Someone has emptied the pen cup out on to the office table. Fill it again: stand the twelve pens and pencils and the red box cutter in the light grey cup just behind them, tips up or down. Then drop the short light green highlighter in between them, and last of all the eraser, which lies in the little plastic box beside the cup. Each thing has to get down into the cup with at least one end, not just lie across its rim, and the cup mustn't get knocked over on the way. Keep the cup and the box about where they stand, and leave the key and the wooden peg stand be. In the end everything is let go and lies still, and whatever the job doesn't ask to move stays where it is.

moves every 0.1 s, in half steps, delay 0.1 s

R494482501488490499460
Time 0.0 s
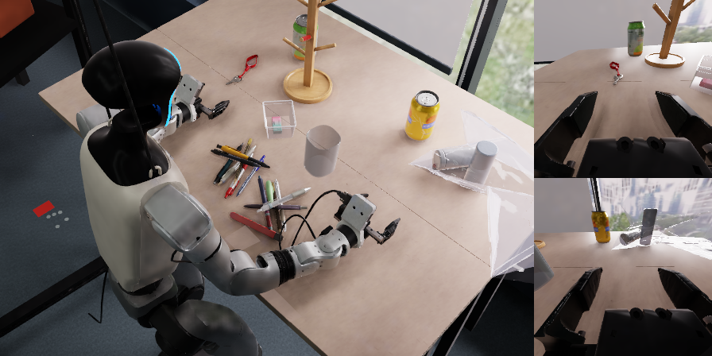C550 R564755438572508569570501428082e491740388 L468759529563516576576507435082e418744456

R487462500477480497460
R473454502468472496460
R461458505465470496477
R451468505466470499489
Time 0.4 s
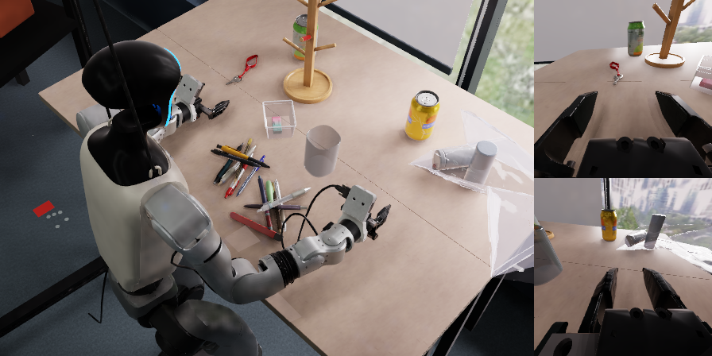C550 R562748438563516576577490437032e492739383 L468759529563516576576507435082e418744456

R445474503464470498500
R442482500467470497500
R442486500467472497500
R443490499467472497500
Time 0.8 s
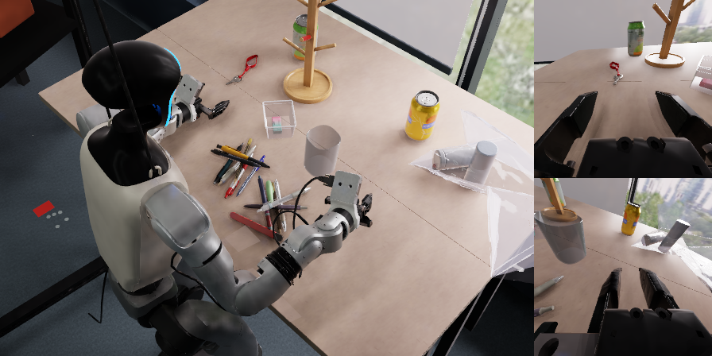C550 R552744439548531582587477457026e494735376 L468759529563516576576507435082e418744456

R442492496467472497500
R442498493465472496500
R442500493466474499500
R444502494466474499500
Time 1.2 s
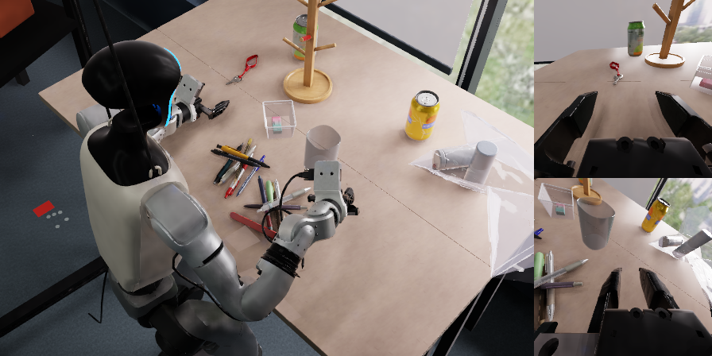C550 R541742440534547582592467480026e497731371 L468759529563516576576507435082e418744456

R445498496467474497500
R444502494465474496500
R444504494465474496500
R445506493466474499500
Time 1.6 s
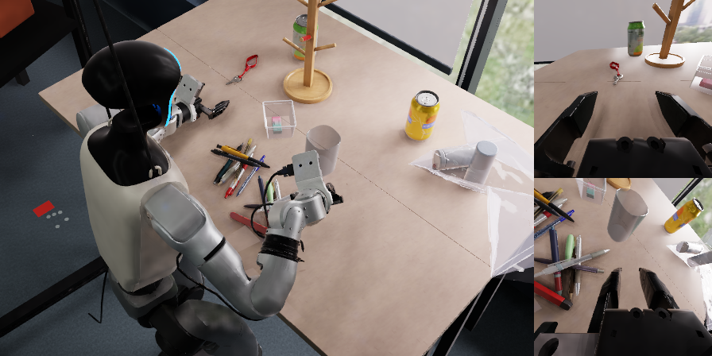C550 R530742440521562575593463504026e502724370 L468759529563516576576507435082e418744456

R446508491466476499500
R445510490464476498500
R445512490464476498500
R446514488464476498500
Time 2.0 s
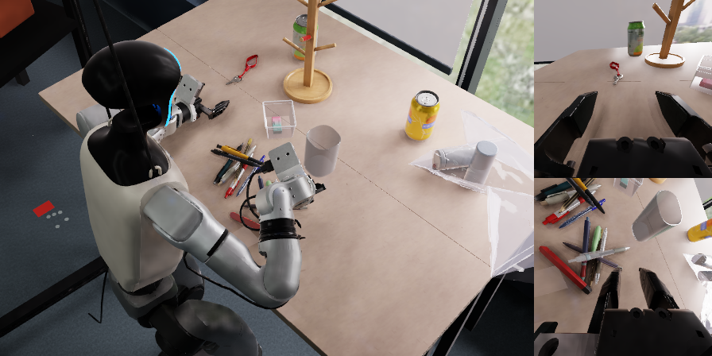C550 R520742441511576564588463529026e507718373 L468759529563516576576507435082e418744456

R446516488463476499500
R449516488463476499500
R449518488463478499500
R446520488463478499500
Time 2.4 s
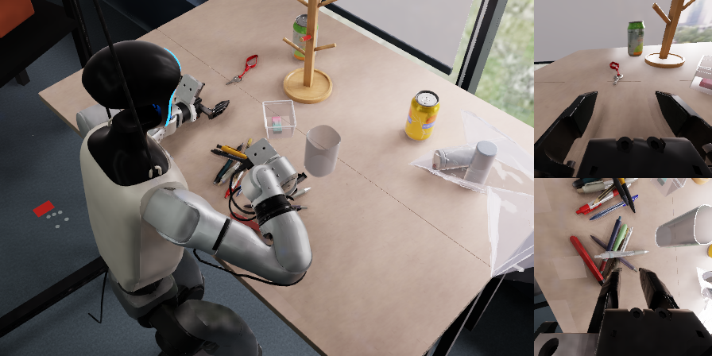C550 R510743440504587549579468551026e512711381 L468759529563516576576507435082e418744456

R445520490463476499500
R447520490462478496500
R447520490462478496500
R469514491474488498500
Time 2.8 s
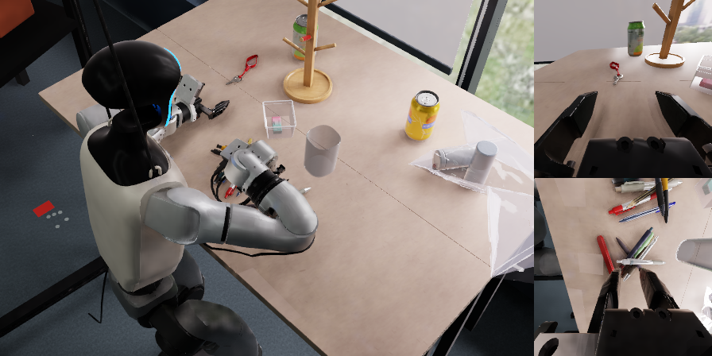C550 R499746440499595530567478571026e514706393 L468759529563516576576507435082e418744456

R476514492477492500500
R478510496480492500500
R472508501481488498500
R483506499486496499500
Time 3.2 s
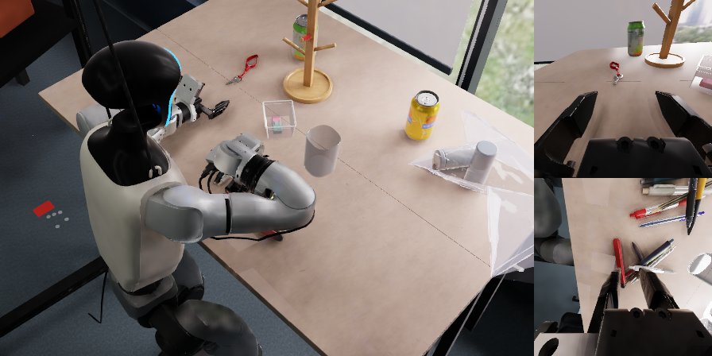C550 R493748439498599516558488580026e514702402 L468759529563516576576507435082e418744456

R486508499487498500500
R487506500489498501500
R486506505490496500500
R488506506491496498500
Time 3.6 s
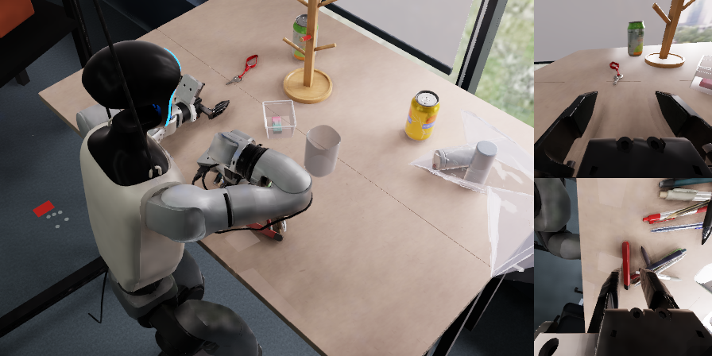C550 R490750438499600508553494584026e512699407 L468759529563516576576507435082e418744456

R488506506491496498500
R489504504491496498500e490480523
R495502506e493478515
R495500504
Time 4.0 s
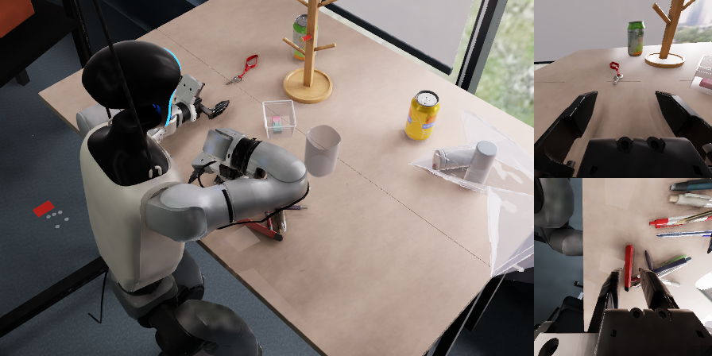C550 R488751438501600502549498587026e511698411 L468759529563516576576507435082e418744456

R496500505
R498496509
R500496510
R500494510
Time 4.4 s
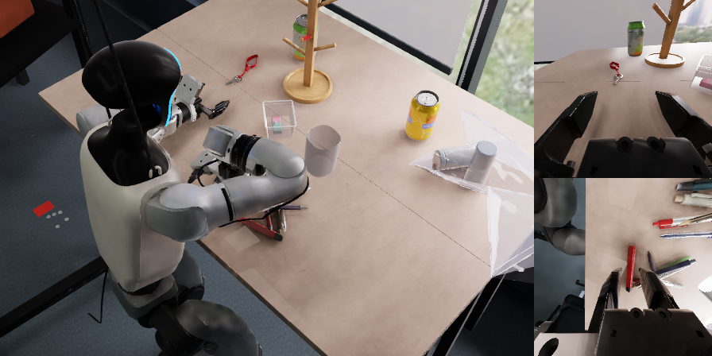C550 R487752437500600500549500587026e510697412 L468759529563516576576507435082e418744456

R500496507
R498496506
R499498504
hold
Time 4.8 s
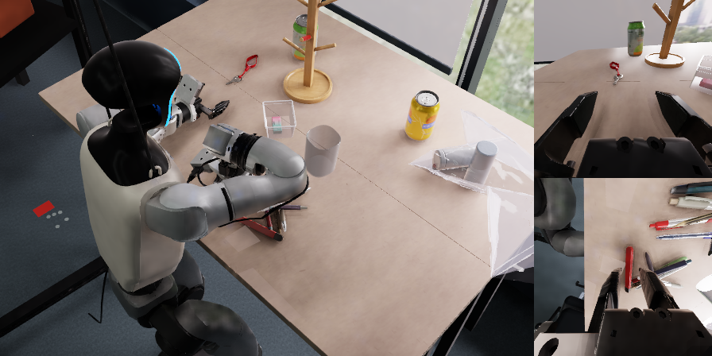C550 R487751438500600501549499587026e510697412 L468759529563516576576507435082e418744456

hold
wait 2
R503516500
R504532501
R506546499
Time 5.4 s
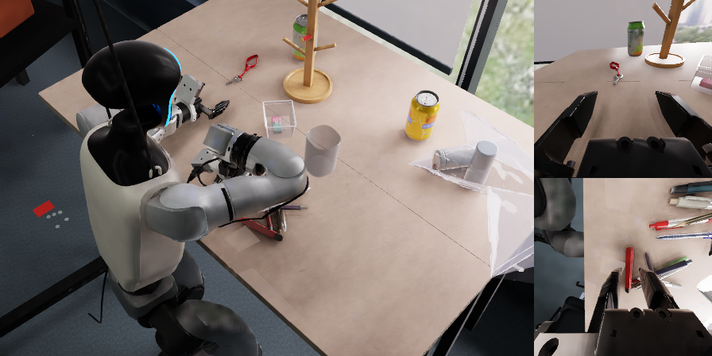C550 R487753438499600501550500587026e510697412 L468759529563516576576507435082e418744457

R508548503
R506546502 L502480494497510513460
R505542504e499508502 L505460491496520525460
R503534502e498502503 L511450476494528534460
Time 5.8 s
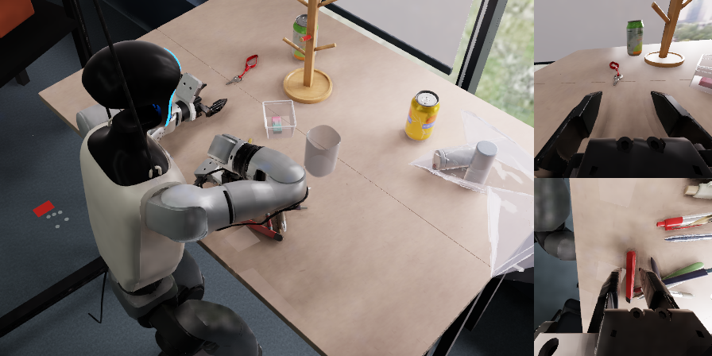C550 R488760439500600501551499586026e510702411 L468758529564519574574510433059e416743458

R498530496 L517454465490530533467
R496524495 L518466453489528534479
R497520498 L518472451489528537492
R498512499499500502493 L522476446490528535500
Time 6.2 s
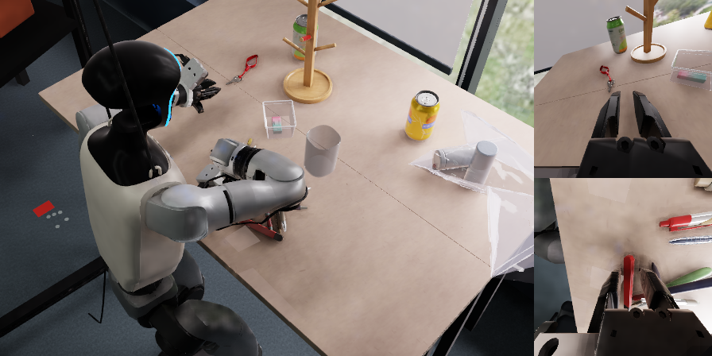C550 R488765439500600501551499586026e510703412 L470749523570536561558522421017e411739465

R498506499499498502493 L520480445490528535500
R500504500500498500485 L520488442489528537500
R501502498500498500488 L517492442489528537500
R503486500501500498486e500476503 L517496442489526537500
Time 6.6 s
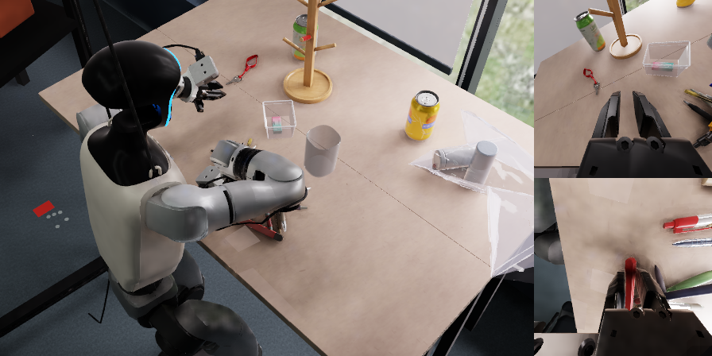C550 R488766439499600501551500586013e510702412 L474744514571553546537529411017e412733474

R500470500500500500487e502464504 L514500443489526537500
R503446492504504505488 L514502443491526538500
R506432492507508510488 L512506446491524538500
R506446495508508509490 L505508464492514527500
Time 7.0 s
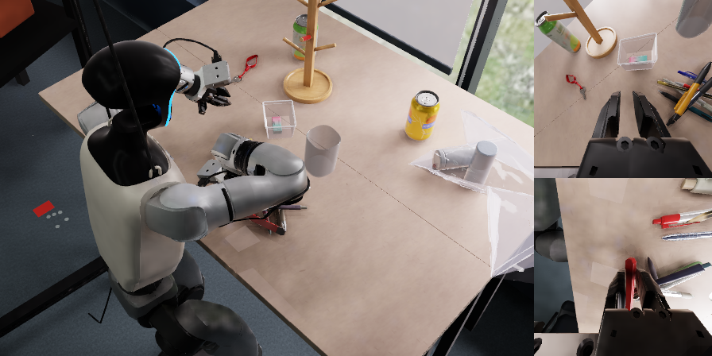C550 R490760439500600504552497585013e511697410 L479742504565569532514530406017e418726482

R507446500513510513490 L504510465492514527500
R516440502521516519490 L508506461492518530500
R518448503519514515490 L508504466492516524500
R515450509521512516490 L507512455486516527500
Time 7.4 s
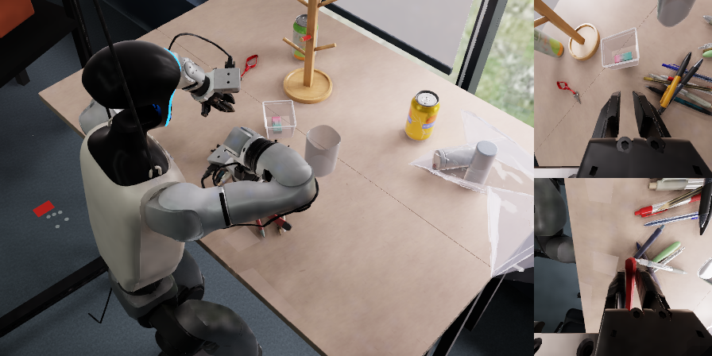C550 R494749439494599513561493579013e514691401 L481742498556579524498530405017e424717488

R523444513524514518490 L511510456491518528500
R529452512519516515490 L511502466490514523500
R532450517522514514490 L504512465491514528500
R540446521525516517490 L508508463492516530500
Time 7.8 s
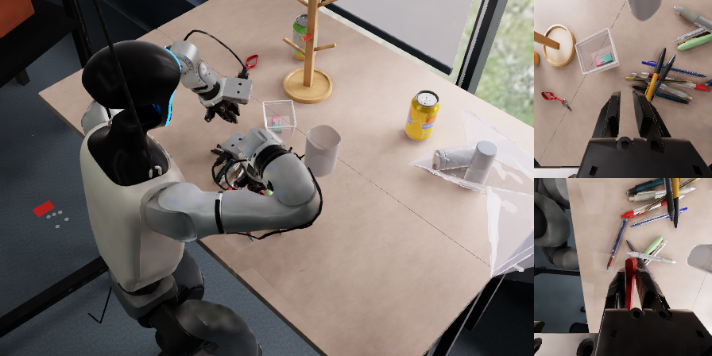C550 R498742439486596524568492573013e514687390 L483743491546588514482524405017e431709490

R538454517521516511490 L510504470494514524500
R538454519523514513490 L508510466493514525500
R545450520526516515490 L514508463492516527500
R543458516521516511490 L513502470494514521500
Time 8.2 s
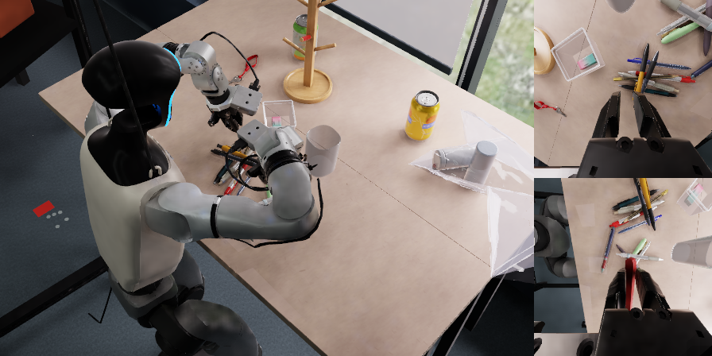C550 R504734441480591537576490564013e513686383 L485744484532594507467518407017e438703490

R544456519523516513490 L514506473494512524500
R551452519525518514490 L518504471496514525500
R546458515523518513490 L520498477498512519500e543454483
R547456518523518513490 L516508482497512520500e540454478
